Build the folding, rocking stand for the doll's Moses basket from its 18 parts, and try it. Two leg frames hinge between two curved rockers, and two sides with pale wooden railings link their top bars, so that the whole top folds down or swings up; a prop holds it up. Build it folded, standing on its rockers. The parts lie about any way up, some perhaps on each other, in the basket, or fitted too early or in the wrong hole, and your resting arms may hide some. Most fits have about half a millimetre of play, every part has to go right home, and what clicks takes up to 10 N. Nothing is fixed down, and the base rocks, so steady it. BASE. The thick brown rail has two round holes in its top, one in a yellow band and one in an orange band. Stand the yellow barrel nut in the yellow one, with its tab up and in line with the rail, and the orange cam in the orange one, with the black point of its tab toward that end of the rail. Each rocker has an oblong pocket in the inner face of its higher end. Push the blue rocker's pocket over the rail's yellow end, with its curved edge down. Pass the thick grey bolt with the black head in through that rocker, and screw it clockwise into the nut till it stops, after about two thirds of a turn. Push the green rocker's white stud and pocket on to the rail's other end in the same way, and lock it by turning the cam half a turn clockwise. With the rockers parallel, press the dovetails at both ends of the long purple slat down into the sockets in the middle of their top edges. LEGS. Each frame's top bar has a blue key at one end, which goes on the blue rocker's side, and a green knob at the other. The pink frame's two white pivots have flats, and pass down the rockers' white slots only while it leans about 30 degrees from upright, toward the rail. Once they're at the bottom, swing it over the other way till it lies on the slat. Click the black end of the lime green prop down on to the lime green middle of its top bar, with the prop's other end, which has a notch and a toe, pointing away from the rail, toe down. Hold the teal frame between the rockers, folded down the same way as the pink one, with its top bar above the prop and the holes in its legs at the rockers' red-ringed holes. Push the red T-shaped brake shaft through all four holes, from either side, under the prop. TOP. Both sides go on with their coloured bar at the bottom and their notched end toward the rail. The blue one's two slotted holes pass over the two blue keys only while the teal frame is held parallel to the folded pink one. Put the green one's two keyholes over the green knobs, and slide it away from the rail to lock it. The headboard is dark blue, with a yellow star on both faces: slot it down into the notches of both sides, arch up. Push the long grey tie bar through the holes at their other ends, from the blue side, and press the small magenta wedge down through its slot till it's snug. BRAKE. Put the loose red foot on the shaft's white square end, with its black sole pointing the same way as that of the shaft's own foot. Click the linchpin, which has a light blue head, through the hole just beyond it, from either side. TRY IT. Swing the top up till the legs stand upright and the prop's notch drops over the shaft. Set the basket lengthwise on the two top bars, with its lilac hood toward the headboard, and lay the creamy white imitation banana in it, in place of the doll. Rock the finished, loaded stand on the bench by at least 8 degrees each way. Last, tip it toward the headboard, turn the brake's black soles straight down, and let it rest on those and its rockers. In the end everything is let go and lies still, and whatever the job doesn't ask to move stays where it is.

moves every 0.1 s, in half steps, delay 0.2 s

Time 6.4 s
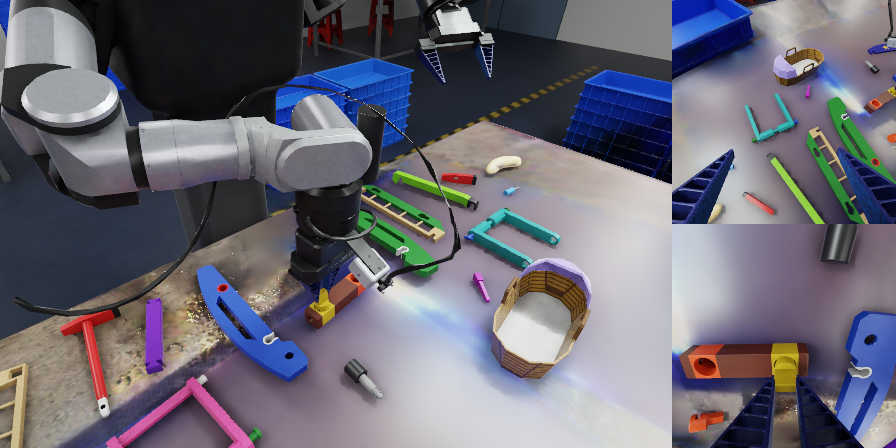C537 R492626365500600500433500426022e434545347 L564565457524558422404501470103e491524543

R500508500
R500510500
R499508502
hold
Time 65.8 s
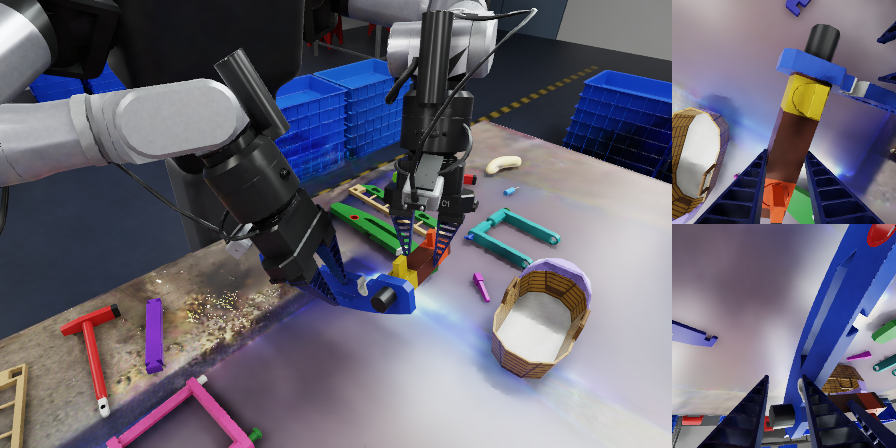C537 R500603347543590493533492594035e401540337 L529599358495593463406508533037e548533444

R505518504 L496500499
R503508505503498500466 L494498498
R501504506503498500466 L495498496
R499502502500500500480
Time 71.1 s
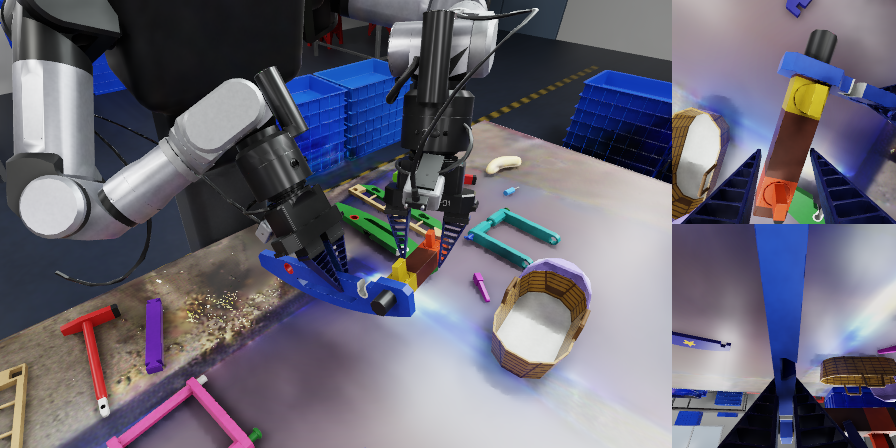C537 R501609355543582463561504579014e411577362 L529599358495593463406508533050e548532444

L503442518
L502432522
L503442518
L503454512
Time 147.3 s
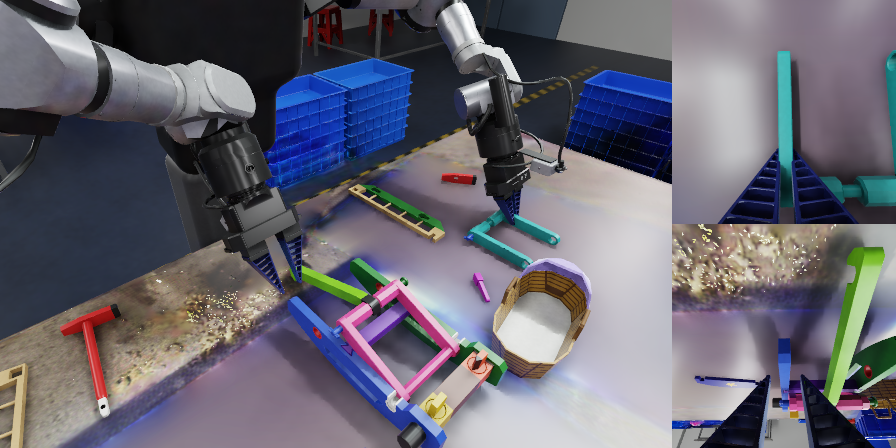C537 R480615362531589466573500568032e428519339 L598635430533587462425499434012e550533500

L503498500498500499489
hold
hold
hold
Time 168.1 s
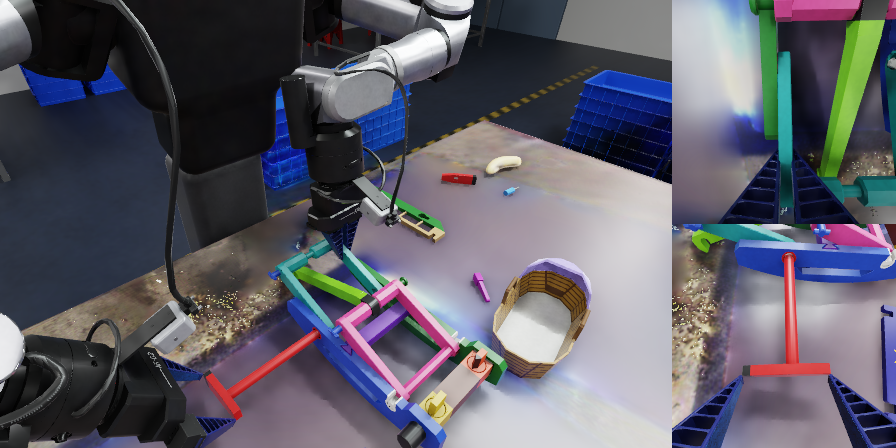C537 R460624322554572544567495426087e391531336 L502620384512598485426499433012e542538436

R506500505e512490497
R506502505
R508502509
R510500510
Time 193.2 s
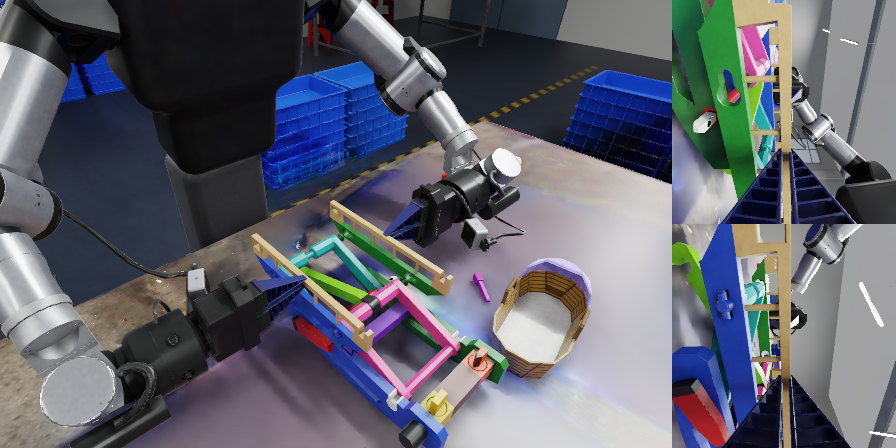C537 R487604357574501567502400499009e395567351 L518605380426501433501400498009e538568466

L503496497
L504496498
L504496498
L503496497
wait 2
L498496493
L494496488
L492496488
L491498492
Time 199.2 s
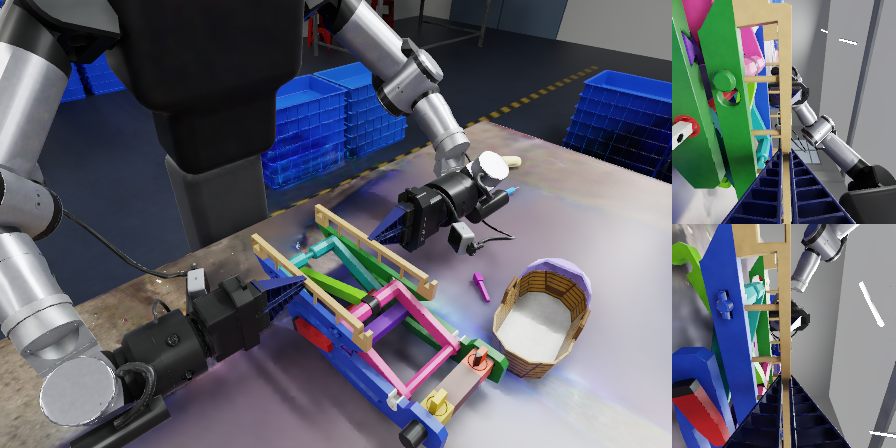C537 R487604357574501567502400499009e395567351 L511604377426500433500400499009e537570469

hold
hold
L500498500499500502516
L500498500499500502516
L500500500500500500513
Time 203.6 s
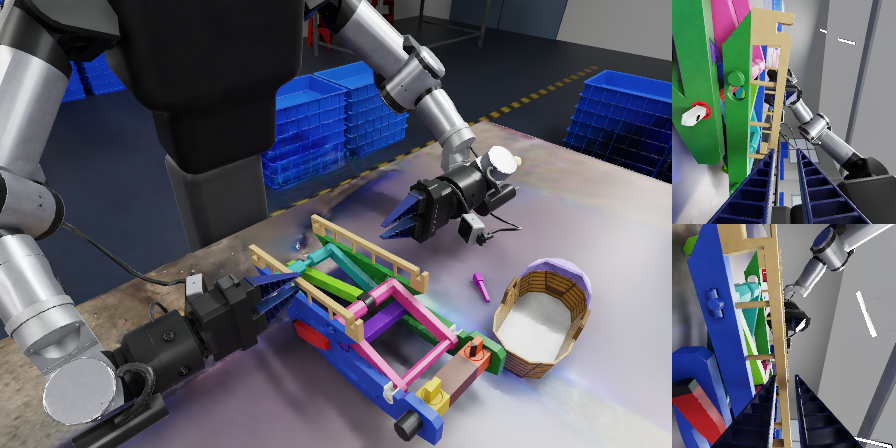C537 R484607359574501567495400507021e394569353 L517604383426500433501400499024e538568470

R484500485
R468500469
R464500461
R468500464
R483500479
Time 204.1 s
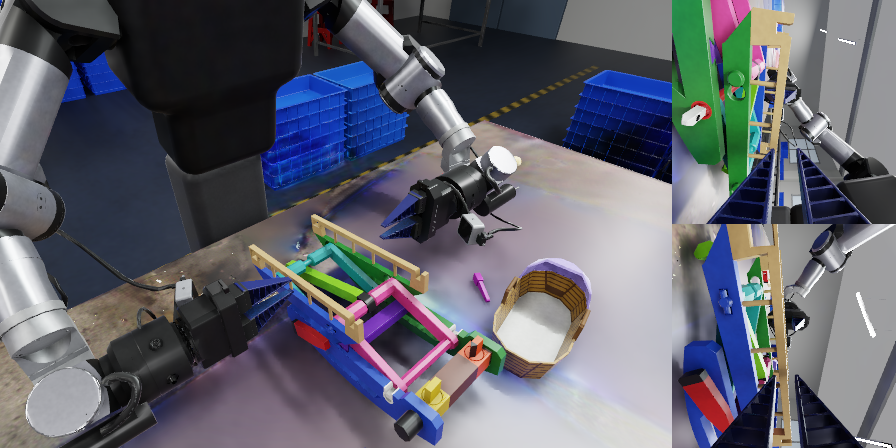C537 R480607356574501568495400507021e395568352 L517604383426500433501400499024e538568470

R498500493
hold
hold
hold
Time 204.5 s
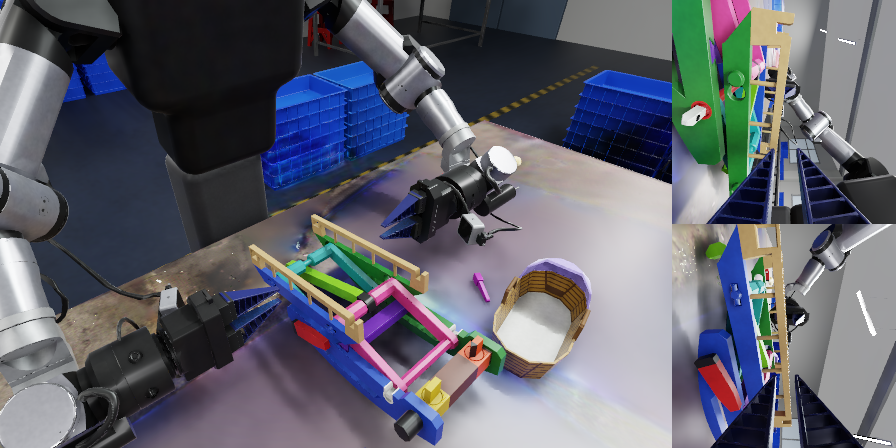C537 R477607352574501567495400507021e397567351 L517604383426500433501400499024e538568470

R503500490483494502479
R508502478467488507479
R512502463448484510491
R513506459440480511500
R514508450437476511500
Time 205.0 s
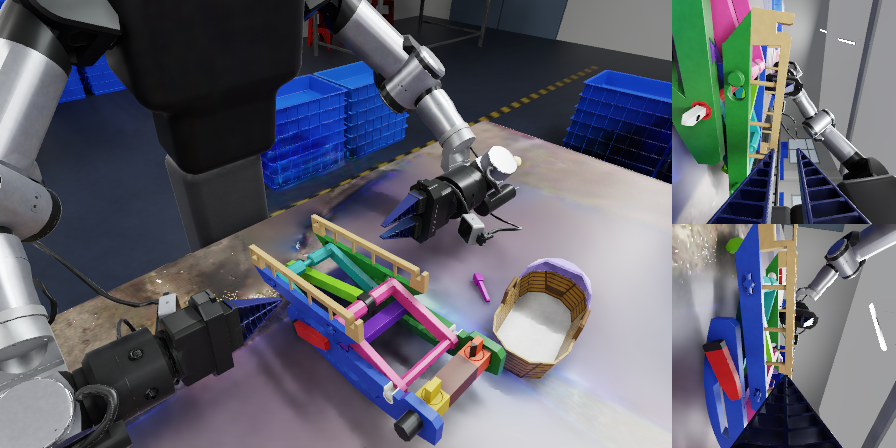C537 R478608349570515570497403523000e397563348 L517604383426500433501400499024e538568470

R516516441439478512500
R519518431439478512500
R518520427438478514500
R523520421436480513500
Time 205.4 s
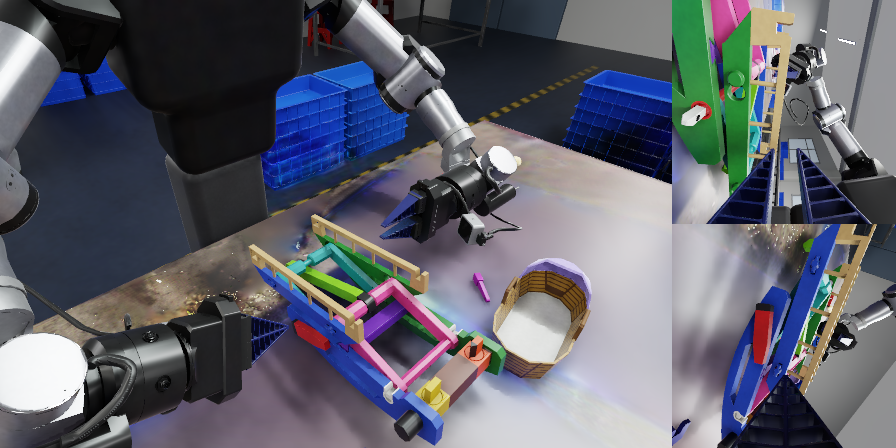C537 R481611338556551565498422563000e401551341 L517604383426500433501400499024e538568470

R521522419437478511500
R525522418439478512500
R528522414439478512500
R525518420439478512500
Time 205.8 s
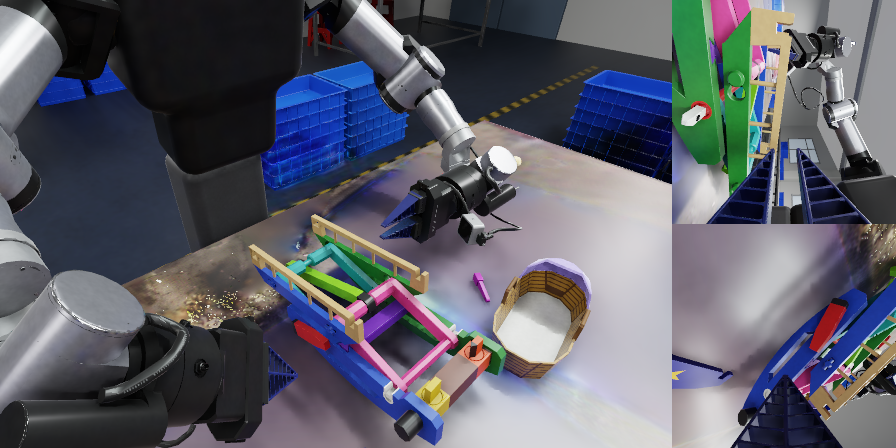C537 R485616322542581541492458590000e409542338 L517604383426500433501400499024e538568470

R520516427438480514500
R520514434438478514500
R520514437439476512500e509496502
R520514437439476512500e510504503
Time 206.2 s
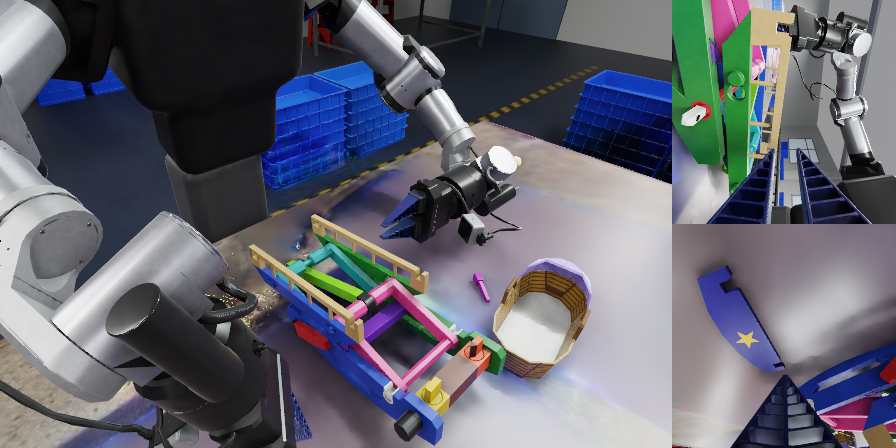C537 R490620305529595505480501598000e415537337 L517604383426500433501400499024e538568470

R524514442442478512500
R518514455453482511500
R513510467465486508500
R504506483483492505500
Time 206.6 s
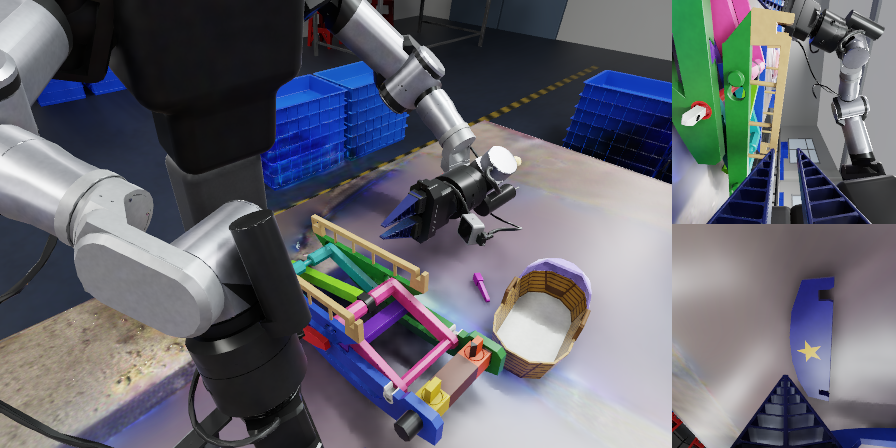C537 R494623291523592467464539585000e417536337 L517604383426500433501400499024e538568470

R501504498
hold
hold
hold
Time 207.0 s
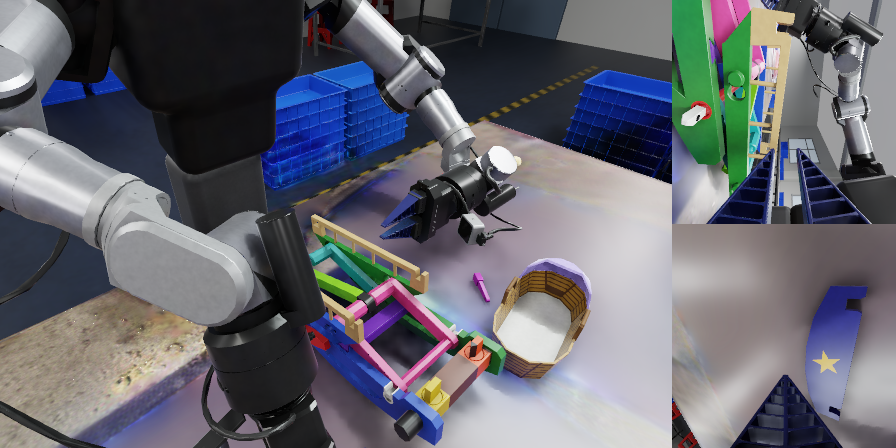C537 R495624288522588459458547578000e419537338 L517604383426500433501400499024e538568470

R502518494
R504534488
R501544486
R501542483
R500532490
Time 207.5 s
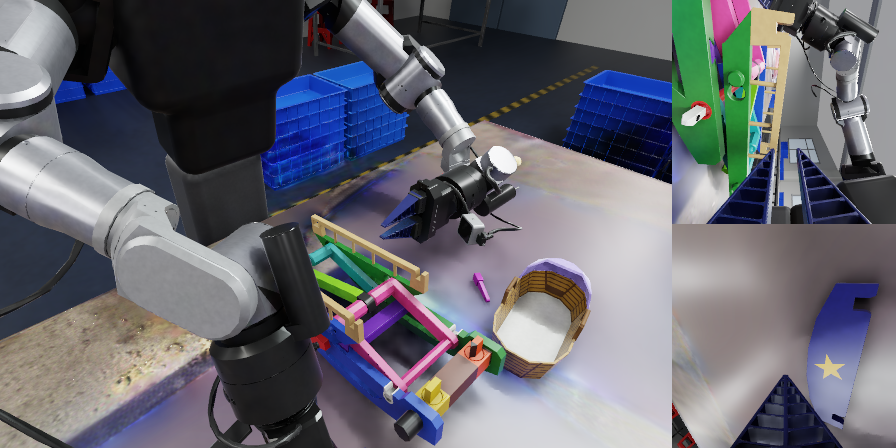C537 R497627286523588459458547578000e421539339 L517604383426500433501400499024e538568470

R497522495
R496516499
R497516500
R494510511
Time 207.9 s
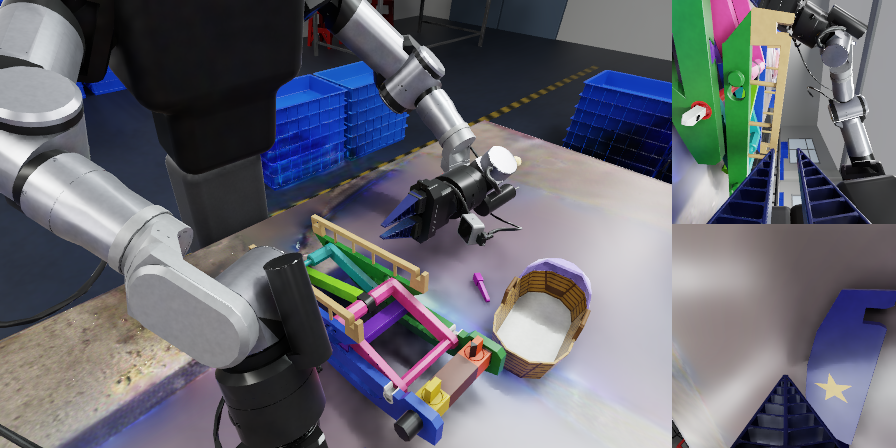C537 R497633285522588459458547578000e425543342 L517604383426500433501400499024e538568470

R488506518503502503500
R477504532509500508500
R471502543514500508500
R467502548517500508500
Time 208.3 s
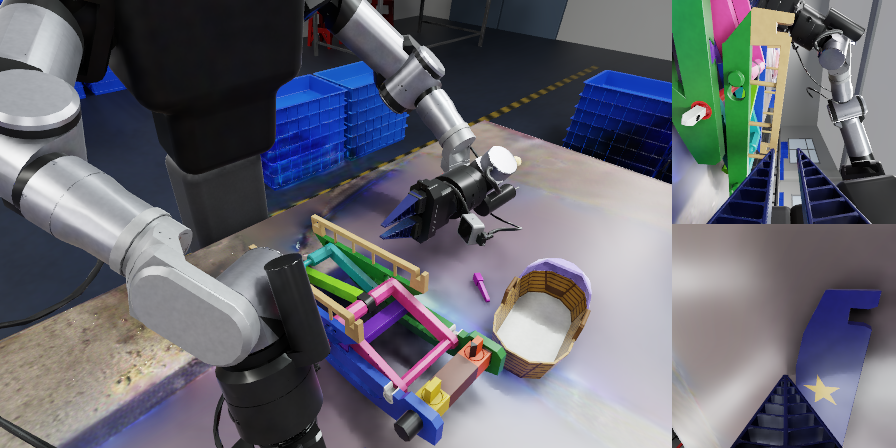C537 R495635288521590461458544579000e423543341 L517604383426500433501400499024e538568470

R467504551517500508500
R464506551518500509500
R464506551518500509500e477506497
R463508552517500511500e477510497
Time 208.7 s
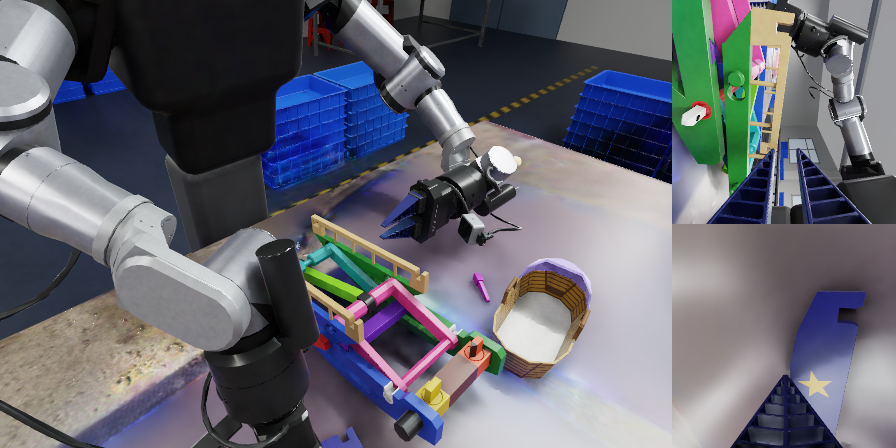C537 R489634297516594471456533584000e419541339 L517604383426500433501400499024e538568470

R466506552518500509500
R482474526518500509500
R494444501517500508500
R491430521521502509540
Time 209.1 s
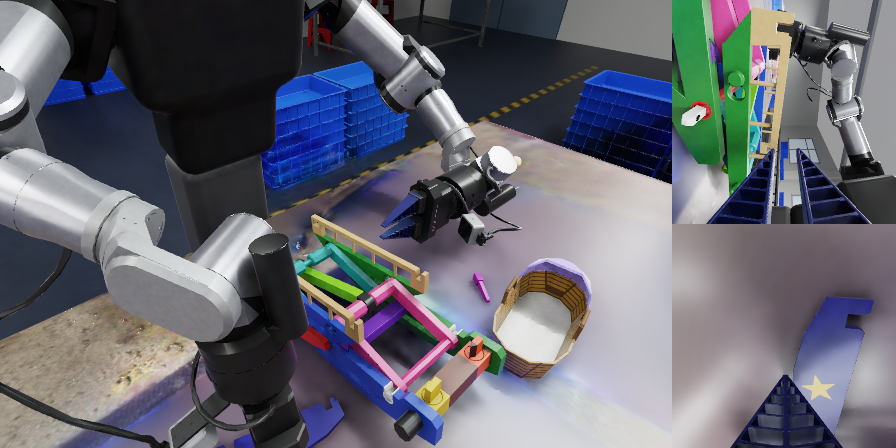C537 R483634306509598482454520586000e416541338 L517604383426500433501400499024e538568470

R471436559529502515540
R477462541518500509540
R497486510504500501540
R499500502500500500531
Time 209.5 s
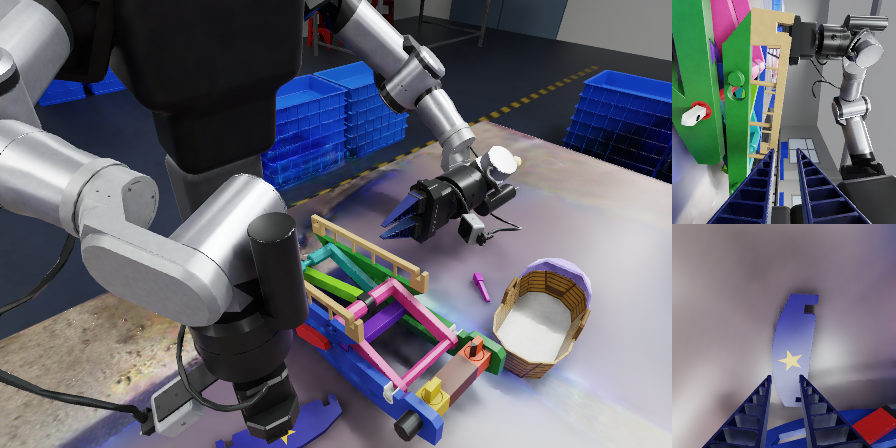C537 R479622313500600499454501589043e418536337 L517604383426500433501400499024e538568470

R499500502500500500517
hold
hold
hold
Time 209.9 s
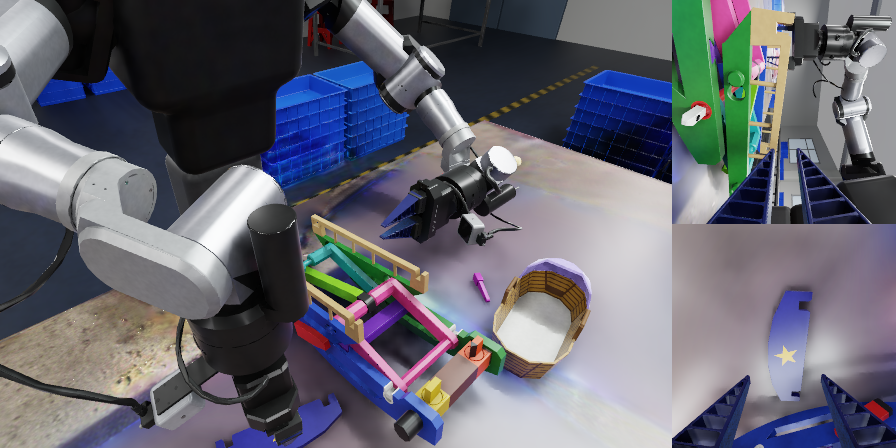C537 R479622313500600499453501588074e418535337 L517604383426500433501400499024e538568470

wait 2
R505512504500506500500
R511522509502514501500
R508542509502510501500
R502554501
R493554499
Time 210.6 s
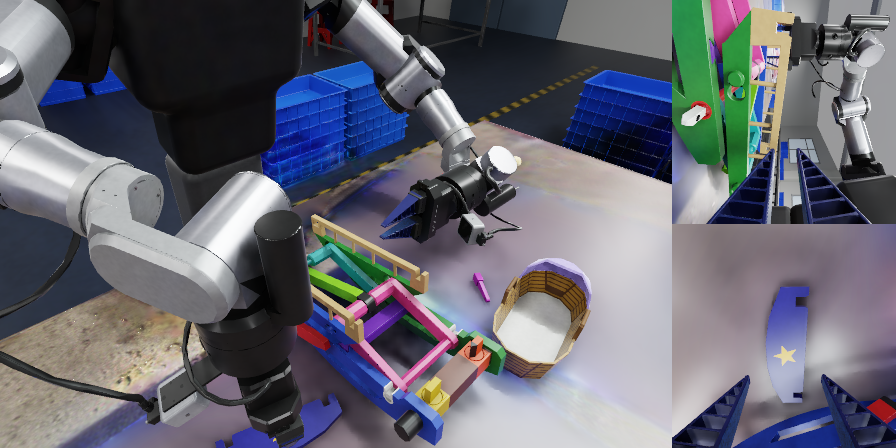C537 R480625314501600500459501591074e419537338 L517604383426500433501400499024e538568470

R497544500
R497528500
R497516500
R498508499499498502460
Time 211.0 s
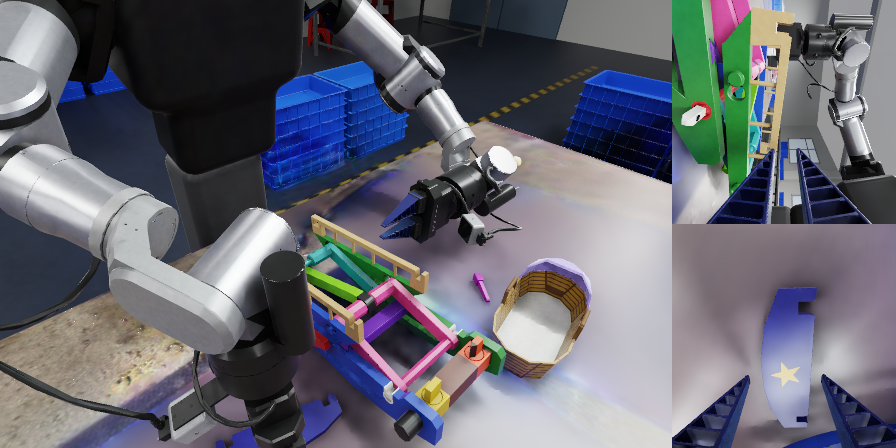C537 R480634314500600500459501591074e421541340 L517604383426500433501400499024e538568470

R500504500499498502460
R499502502500500500460
R500502500500500500460
R500500500500500500460
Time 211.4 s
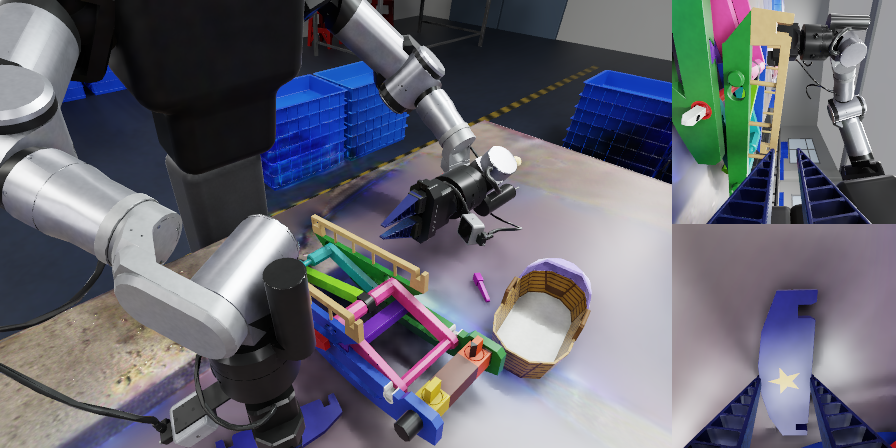C537 R480635314500600499459501591050e422542340 L517604383426500433501400499024e538568470

R500500500500500500460
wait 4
R500478500 L492480475501502493500
R500456500 L484458453501506486500
R508446499494484495490 L467440417496512473500
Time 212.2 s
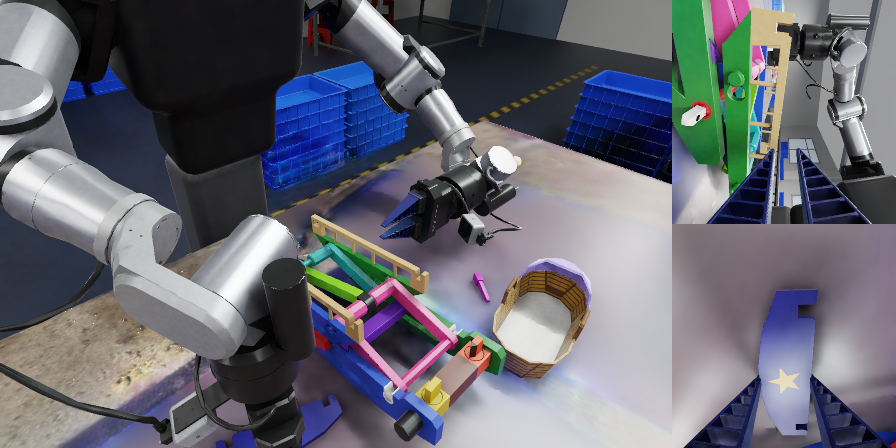C537 R480634315500600499459500591050e420541340 L517604381426502432499400498024e539567469

R516450503488470490490 L458442389494514462500
R519442505481456485490 L454436376490514458500
R523430506478446482490 L453440373487510459500
R525426507478444482490 L452444374483506458500
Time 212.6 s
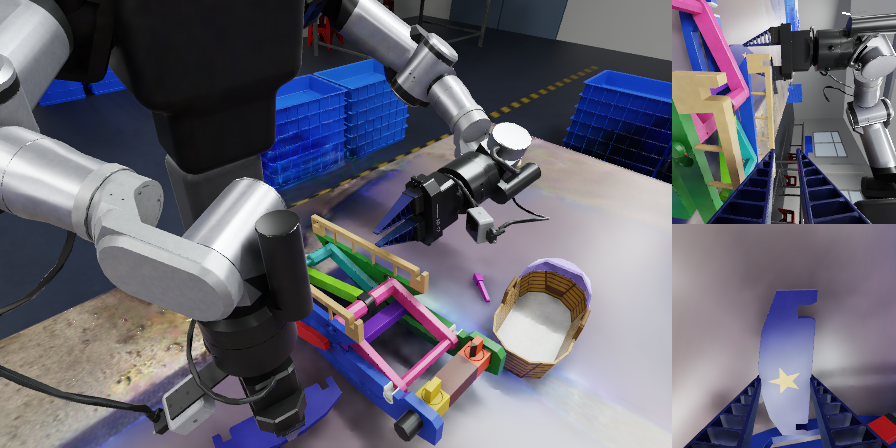C537 R481625314505600493447508584050e415536337 L512594364424516437479402501024e543560462

R527426508478444482490 L454442376479506455500
R525426507477444481490e451480494 L461462405482504465500
R525424507477446481490e451484497 L471482428486502476500e476490447
R524426509478446482490 L488506467494500488500e482504475
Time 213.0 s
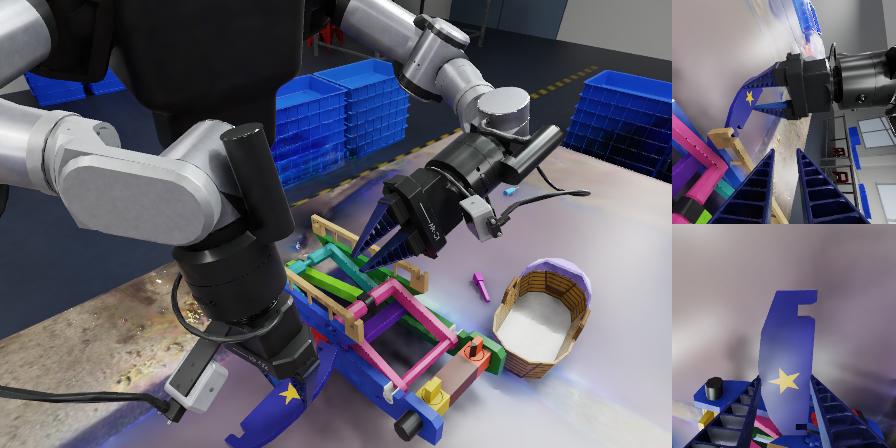C537 R486609315524595481418530548050e404529335 L502581337429531437449415515024e542551445

R523426506477446481490 L494494488
R522426505477446481490
R521426506478446482490
R517440504483460486490
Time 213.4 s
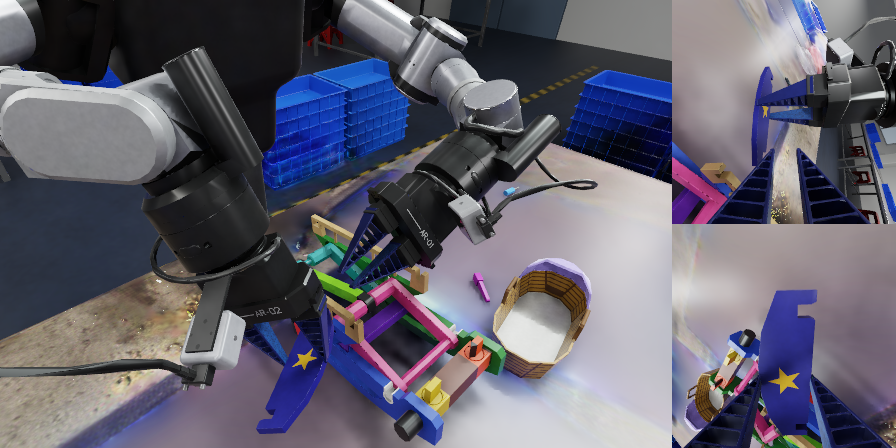C537 R490596316542589479411544512050e396525334 L500582333431534436445419517024e540550440

R514456501488472490490
R507478503494484495490
R501490498
hold
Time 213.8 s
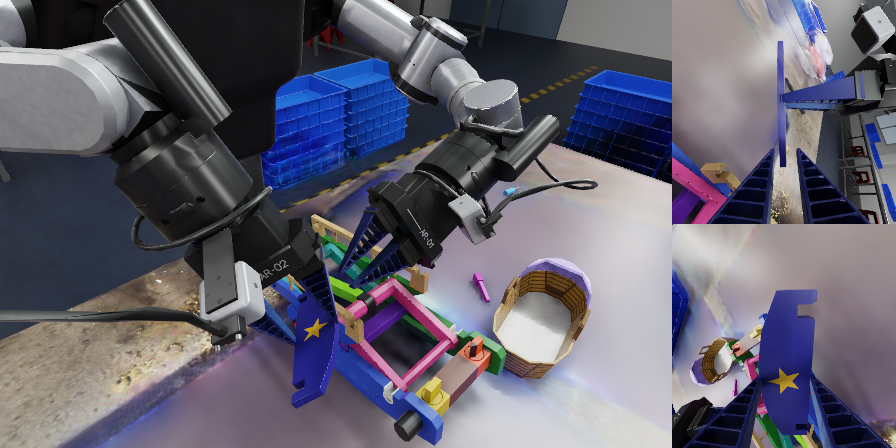C537 R493586317554583483416551483050e391522335 L500582333431534436445418517024e540550440

hold
R503496500
R503496500
hold
hold
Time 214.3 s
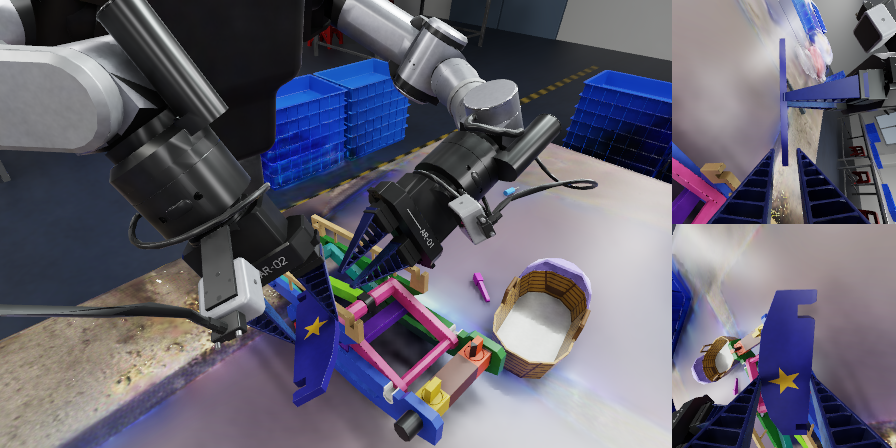C537 R493585317555582483416552482050e391521335 L500582333431534436445419517024e539550439

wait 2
L478510480499498502500
L456522462499498504500
L449524464
L467518471
L484510482
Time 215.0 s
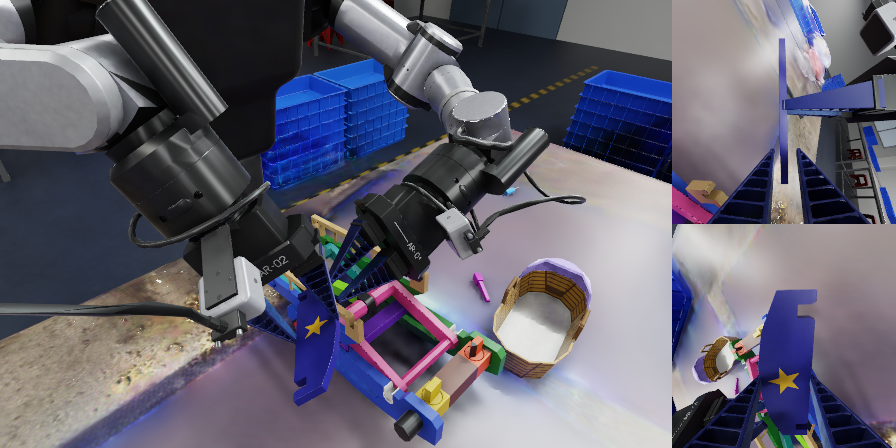C537 R493585317555582483416552482050e391521335 L495585328431532435446417517024e536552436

L488508490
L495506496498500499476
L493502499498500499476
L494502501500500500488
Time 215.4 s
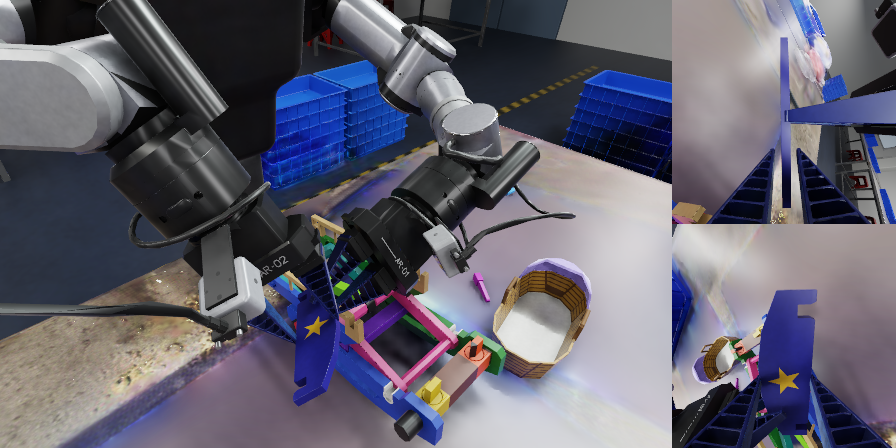C537 R493585317555582483416552482050e391521335 L492586325431532435446417517012e533552433

L496502502500502500493
L496502502500502500493
L496502502500502500493
L496502502
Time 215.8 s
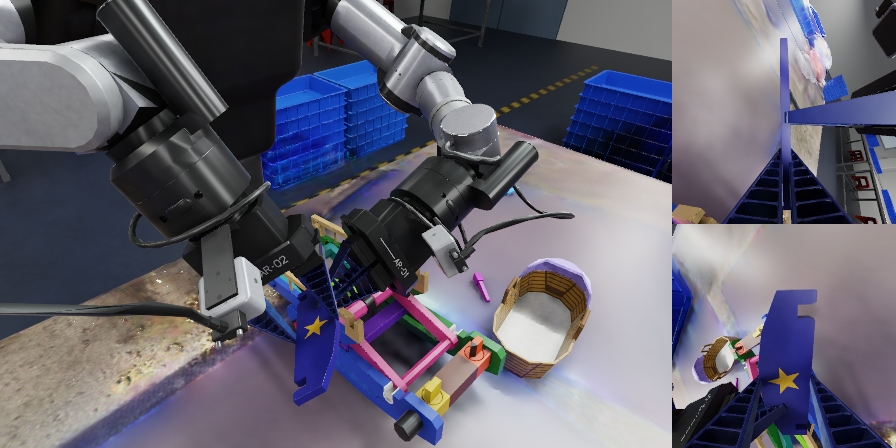C537 R493585317555582483416552481050e391521335 L492586325431532435446418517008e533552433

L496502502
L496502502
L496500502
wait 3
R500500500500500500515
R500500500500500500515
R500500500500500500513
